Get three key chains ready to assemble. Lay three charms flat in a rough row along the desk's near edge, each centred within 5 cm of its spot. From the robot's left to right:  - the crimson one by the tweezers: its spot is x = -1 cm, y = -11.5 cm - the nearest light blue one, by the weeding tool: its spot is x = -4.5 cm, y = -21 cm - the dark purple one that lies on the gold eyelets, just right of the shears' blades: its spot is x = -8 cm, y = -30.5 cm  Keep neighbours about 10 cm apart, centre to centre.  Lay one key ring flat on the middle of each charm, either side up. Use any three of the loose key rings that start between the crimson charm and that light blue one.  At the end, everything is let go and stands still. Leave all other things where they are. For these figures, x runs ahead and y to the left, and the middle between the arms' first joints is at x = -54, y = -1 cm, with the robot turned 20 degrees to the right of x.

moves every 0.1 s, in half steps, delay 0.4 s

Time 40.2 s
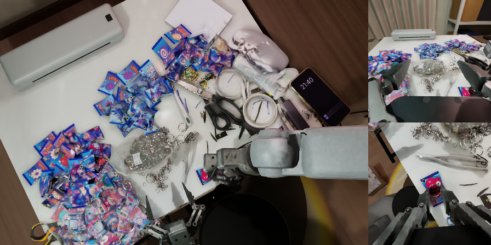C577 R514801284463593497494501600025e619683279 L484768274467527591594499534089e494778121

R501502503
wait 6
R502502501500500500514
R502502501500500500509
R502500501500500500506
hold
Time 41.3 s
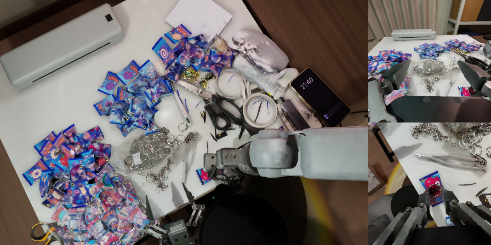C577 R514802285464593497494500600025e618681278 L484768274467527591594499534089e494778121

hold
hold
R498482499
R498464499
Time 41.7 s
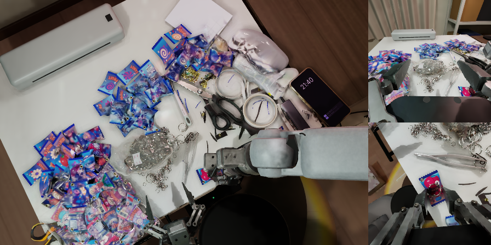C577 R514802285464593497494500600033e618681278 L484768274467527591594499534089e494778121

R484446519500492504500
R472438537499486506500e489470482
R454456576499480511500e469500490
R443480599501474512500
R444502606499478511500
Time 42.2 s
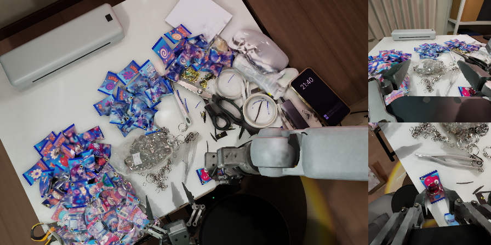C577 R515798285465594496492501600033e618680278 L484768274467527591594499534089e494778121

R444510602500478509500
R451520585500480509500e445602510
R460528572500484509500e449610505
R468526540497492507500
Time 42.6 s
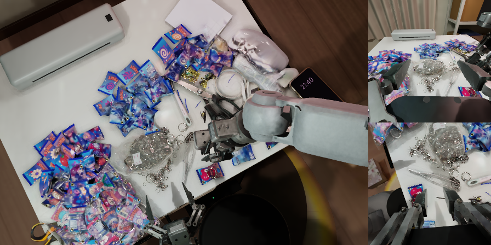C577 R506791299460591488475501597033e612683277 L484768274467527591594499534089e494778121

R477524527
R486512511
R495506506
hold
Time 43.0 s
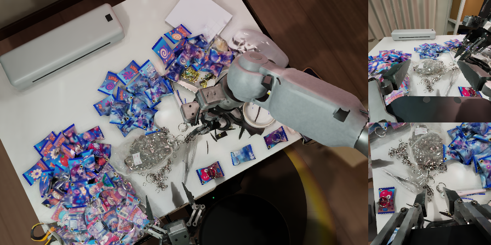C577 R498795314458589482461500592033e602700278 L484768274467527591594499534089e494778121

hold
hold
hold
hold
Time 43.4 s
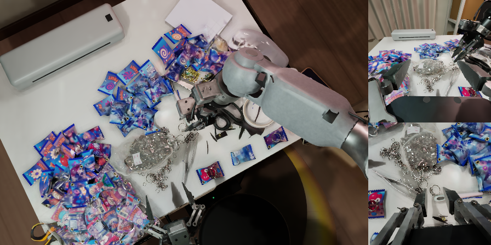C577 R496797317457588482461500592033e598706277 L484768274467527591594499534089e494778121

hold
R498512499
R498524499
R498532499
R499530502
R501524503
R501518503e506524505
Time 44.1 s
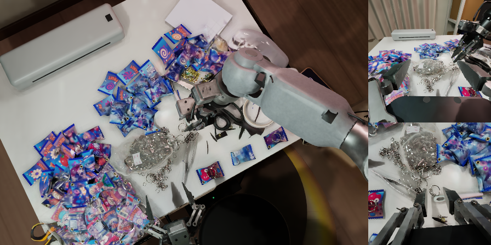C577 R496798317457588481460500592033e598706277 L484768274467527591594499534089e494778121

R499508502500500500494e506520505
R497502497497502503494
R501504498498500499488
R501504498500500500488
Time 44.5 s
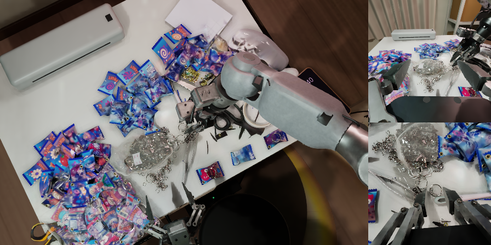C577 R496804316457588482460500592033e597710277 L484768274467527591594499534089e494778121

R500504500500500500488
R502504496498500499488
R503504499500500500494
R501504498500500500494
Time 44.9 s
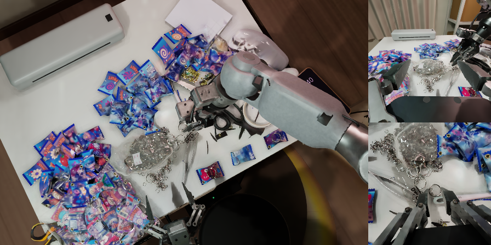C577 R495804317457588481460500592026e597712277 L484768274467527591594499534089e494778121

R501494498500500500494
R503486499498500499504
R511458496
R514434498
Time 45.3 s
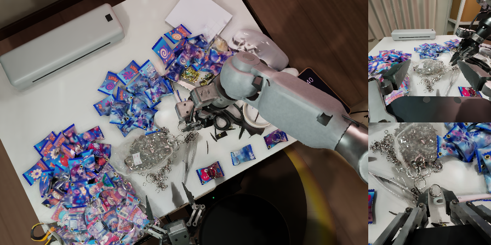C577 R495804317456588481460500592025e597712277 L484768274467527591594499534089e494778121

R508448502
R502480501e518492508
Re512506508
R496498494
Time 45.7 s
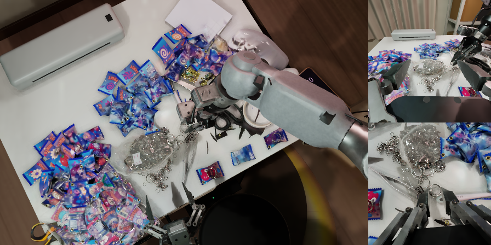C577 R497800315458588480460501591025e599710278 L484768274467527591594499534089e494778121

hold
hold
hold
hold
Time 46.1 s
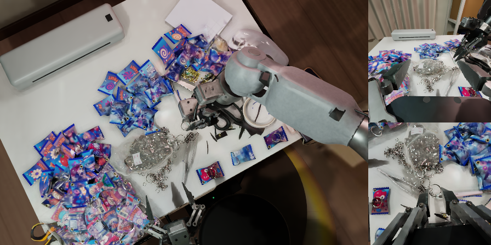C577 R497796315457588481460500591025e602706279 L484768274467527591594499534089e494778121

R519498493
R535498486
R558496470
R572494459
R594494445e623464529
R606492439e636468521
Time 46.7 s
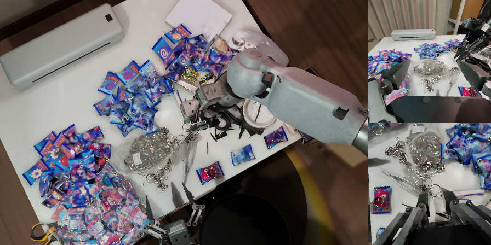C577 R500796315457588481460500592025e606704280 L484768274467527591594499534089e494778121

R602492437
R596496441
R576516456
R557532467
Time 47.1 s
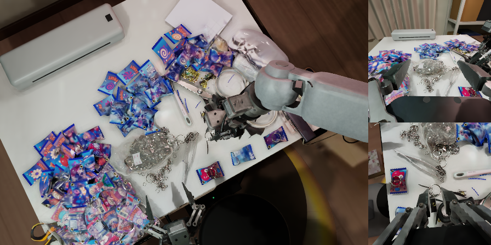C577 R516796307457589482461500592025e625697285 L484768274467527591594499534089e494778121

R531536481
R512532492
R503518499
R503508499e495492497
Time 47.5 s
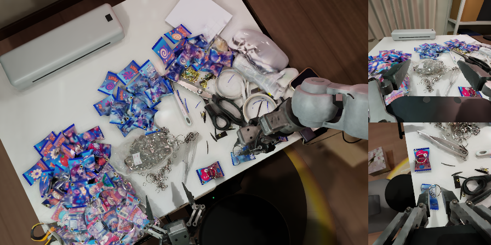C577 R532797298456588481460500592025e644693287 L484768274467527591594499534089e494778121

Re495490497
hold
hold
hold
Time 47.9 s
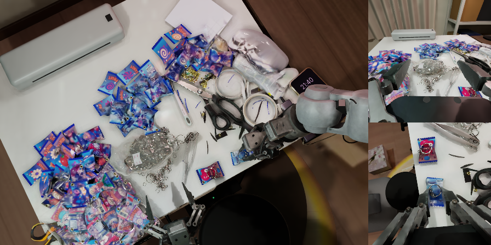C577 R535801296457588480460501592025e647695287 L484768274467527591594499534089e494778121

R500502500500502500514
R500502500500502500508
R501500498500500500505
hold
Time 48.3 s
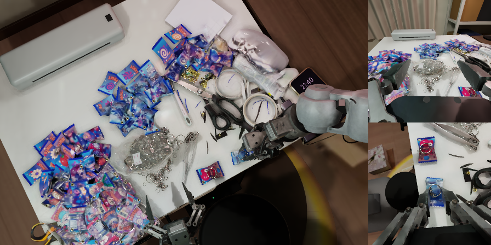C577 R535801296457588481460500592025e646694287 L484768274467527591594499534089e494778121

hold
hold
R501480498
R502460501
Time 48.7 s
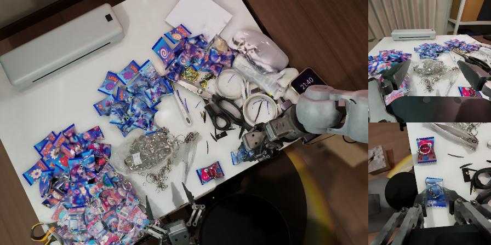C577 R535801296456588481460500592033e646694287 L484768274467527591594499534089e494778121

R514432504
R525414507
R539416511
R549428514
R545452512e541464479
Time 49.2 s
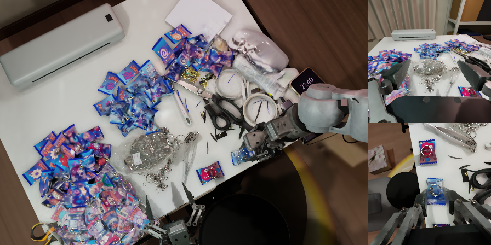C577 R536797296457588481460501592033e648691286 L484768274467527591594499534089e494778121

R533468509e526468481
R520484505
R508494502
R501498498
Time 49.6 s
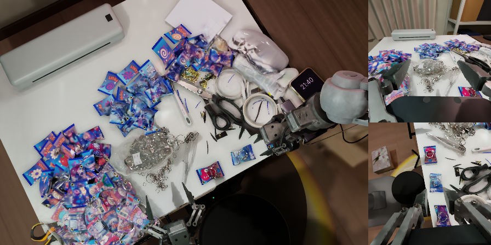C577 R544782298457588481460500592033e656685282 L484768274467527591594499534089e494778121

hold
hold
hold
hold
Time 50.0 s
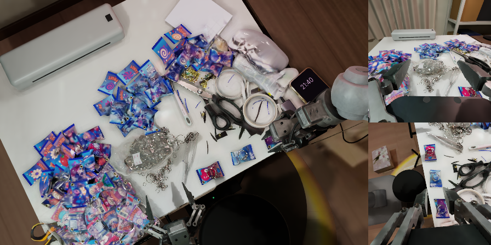C577 R547780299457588481460500592033e659681281 L484768274467527591594499534089e494778121

hold
hold
hold
hold
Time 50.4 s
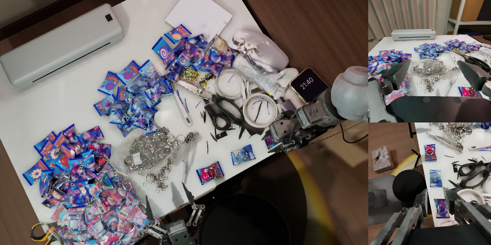C577 R547780299457588481460500592033e659681280 L484768274467527591594499534089e494778121

hold
hold
hold
hold
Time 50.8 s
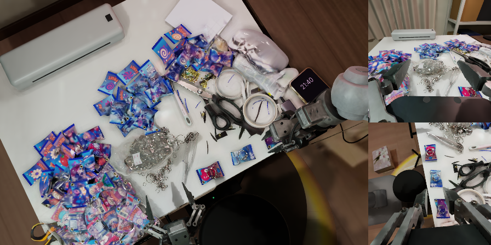C577 R547780299457588481460500592033e659681280 L484768274467527591594499534089e494778121

hold
hold
hold
hold
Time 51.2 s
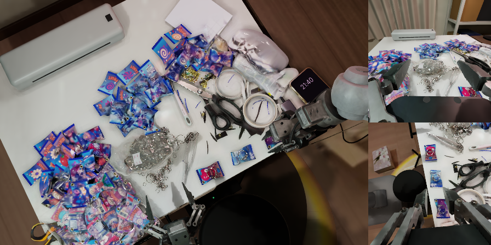C577 R547780299457588481460500592033e659681280 L484768274467527591594499534089e494778121

done
